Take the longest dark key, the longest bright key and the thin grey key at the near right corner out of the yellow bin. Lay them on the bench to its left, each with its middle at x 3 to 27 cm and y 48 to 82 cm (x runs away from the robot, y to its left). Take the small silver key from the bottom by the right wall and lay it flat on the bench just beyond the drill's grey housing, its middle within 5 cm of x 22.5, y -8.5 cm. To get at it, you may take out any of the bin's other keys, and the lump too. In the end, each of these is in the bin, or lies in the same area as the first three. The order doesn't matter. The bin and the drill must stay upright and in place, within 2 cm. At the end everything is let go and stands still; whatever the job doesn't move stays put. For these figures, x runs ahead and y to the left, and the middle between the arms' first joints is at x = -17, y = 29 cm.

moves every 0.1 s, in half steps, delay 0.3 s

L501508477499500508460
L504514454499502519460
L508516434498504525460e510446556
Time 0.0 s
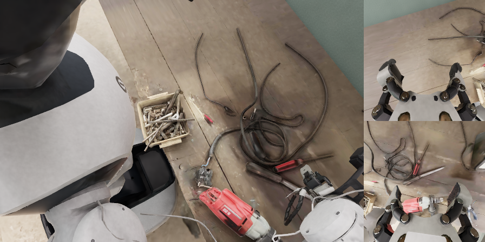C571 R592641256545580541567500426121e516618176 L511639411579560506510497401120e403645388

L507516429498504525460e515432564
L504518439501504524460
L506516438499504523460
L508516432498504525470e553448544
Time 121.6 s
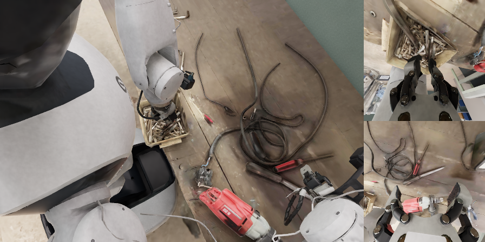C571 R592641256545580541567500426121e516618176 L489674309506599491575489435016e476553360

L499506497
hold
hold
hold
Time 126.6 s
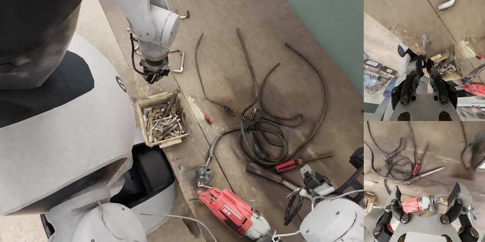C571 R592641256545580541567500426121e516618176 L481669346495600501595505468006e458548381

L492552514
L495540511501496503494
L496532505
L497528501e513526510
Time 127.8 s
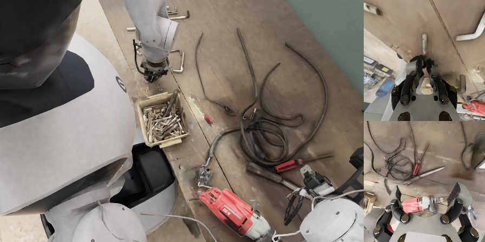C571 R592641256545580541567500426121e516618176 L479686353492600502597508476006e464561387

hold
hold
hold
hold
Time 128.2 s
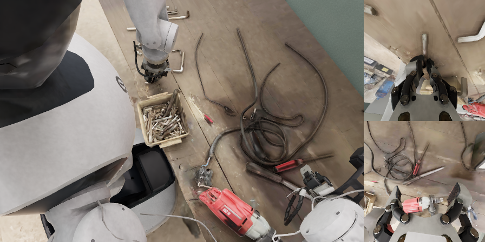C571 R592641256545580541567500426121e516618176 L479688353492600502597508476006e465562387

L502500501501500498515
L502500501501500498515
L498500499500502500513
hold
hold
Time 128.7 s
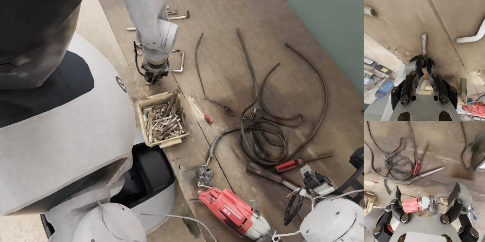C571 R592641256545580541567500426121e516618176 L479688353492600502597508476013e465562387

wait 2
L501474498
L500446500
L511418494499502497500
L520402489498504495500
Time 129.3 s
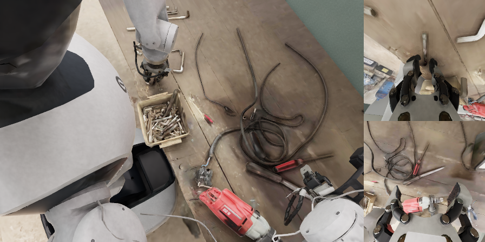C571 R592641256545580541567500426121e516618176 L478686353491600502596509475020e463559387

L541426474497514490500
L555458460496520488500
L552476457496520490500
L552486457497520492500
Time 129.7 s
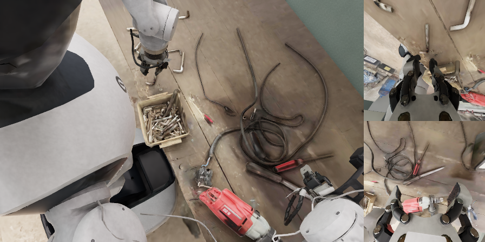C571 R592641256545580541567500426121e516618176 L481671350494600501595506471021e457551385

L547494459497520492500
L541498463497518492500
L534498471498514495500e521498476
L521500481499508497500e516492476
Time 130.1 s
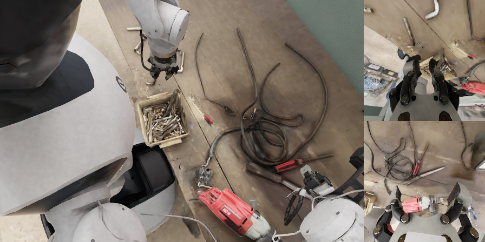C571 R592641256545580541567500426121e516618176 L491667342500600499590500457021e459549381

L519504486500506496500
L518506488498506495500
L517508485497506497500
L513506488499506497500e513500484
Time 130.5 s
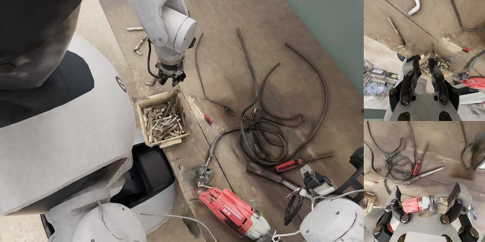C571 R592641256545580541567500426121e516618176 L495668338503600498587497451021e463550378

L511504489e512496481
L511504494501504498500
L511504494
L510504491498504499500
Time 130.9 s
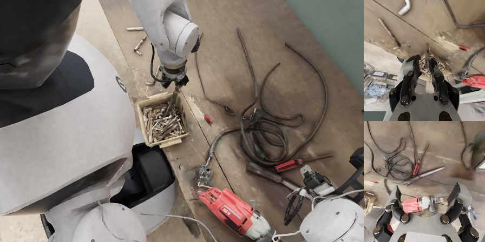C571 R592641256545580541567500426121e516618176 L497669335504600497585495447021e465550376

L510504491
L506502496
L503500497e501494492
Le501494492
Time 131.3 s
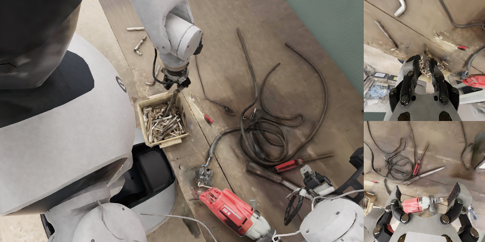C571 R592641256545580541567500426121e516618176 L499670335504600497584495446021e467551375

L504500502
hold
hold
hold
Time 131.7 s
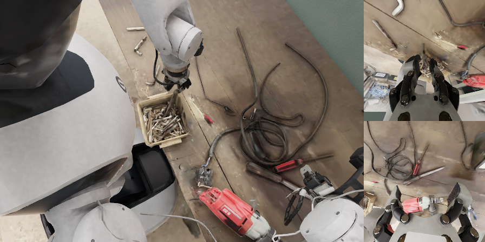C571 R592641256545580541567500426121e516618176 L499670334504600496583495445021e467551374

hold
L499504502501494498500
L497506503501486498500
L491510505500484500500
L494508504500488500500
L495508502
L496510500
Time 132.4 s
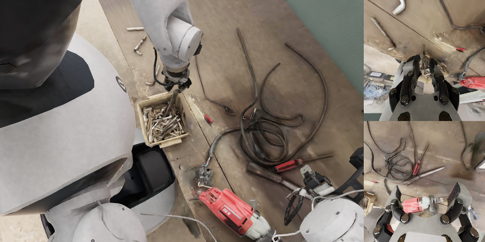C571 R592641256545580541567500426121e516618176 L499671334506600497588493452021e467551373

L496512500
L498512499
L500512500
L499510502
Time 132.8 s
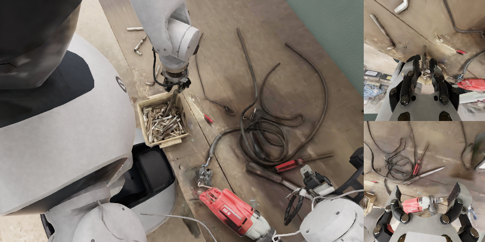C571 R592641256545580541567500426121e516618176 L498673334506600497589493454021e468551373

L499510502
L500512500
L500512500
L497506501
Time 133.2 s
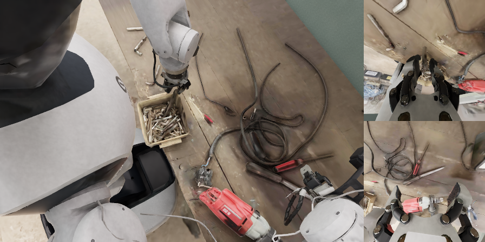C571 R592641256545580541567500426121e516618176 L498675335506600497589493454021e469553373

hold
hold
hold
L500500500500500500479
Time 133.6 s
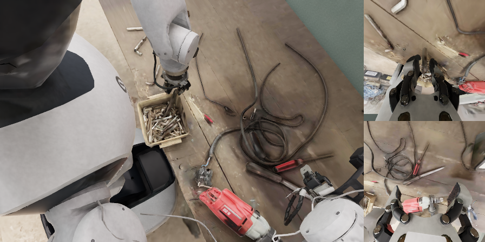C571 R592641256545580541567500426121e516618176 L498676334506600497589493454021e470554373

L500500500500500500479
L500500500500500500489
L500500500500500500489
L500500500500500500489
hold
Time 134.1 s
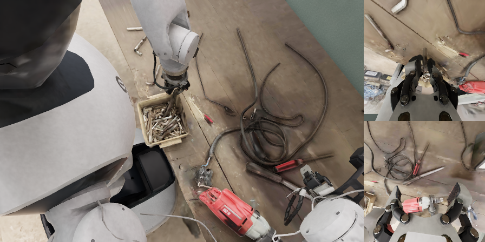C571 R592641256545580541567500426121e516618176 L498676335506600497589494454011e469553374

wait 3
L502482505
L507464509
L508442507
L504430502
L492442525495504491490
L482460549492506484490
L475478546492502488490
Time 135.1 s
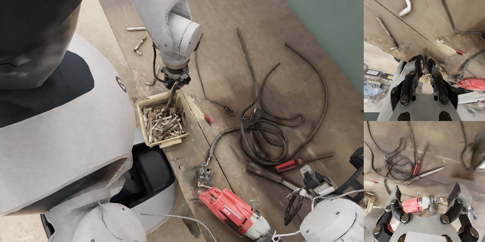C571 R592641256545580541567500426121e516618176 L499667336505600497589494455011e462549377

L474490543489502489490
L473496556489504485490
L469498561489502485490
L468498558486502486490
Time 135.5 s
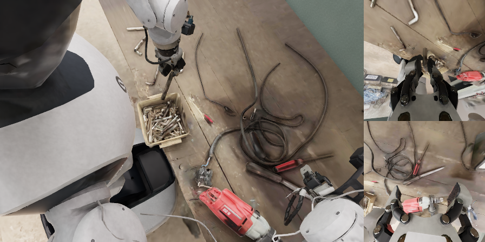C571 R592641256545580541567500426121e516618176 L495661346515598491585483450011e446547387

L469498561487502484490
L471500560487502484490
L472510558487502484490
L473520560489502485490
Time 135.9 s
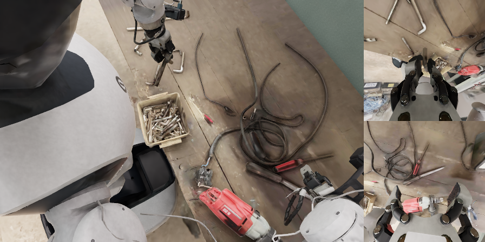C571 R592641256545580541567500426121e516618176 L489661358525596484581471449011e429552397

L475522555490500487490
L482538538492498493490e468532510
L491550522e492540519
L492552510496500498490
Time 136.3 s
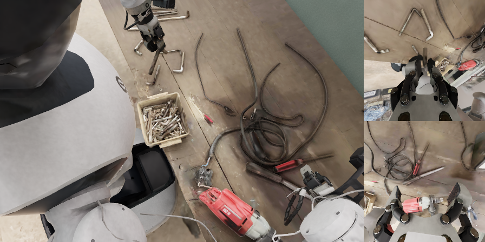C571 R592641256545580541567500426121e516618176 L483665371536590475574457449011e409561402

L495540507
L496532505
L500526500
L503522499
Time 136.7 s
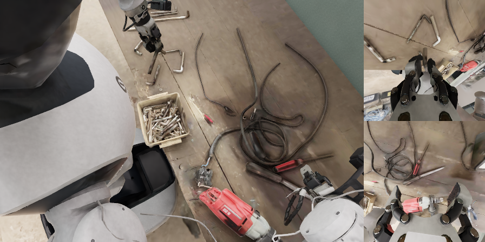C571 R592641256545580541567500426121e516618176 L481674375537589474573454450011e407567405

L500518500
L499514502
L502512501
L503510499
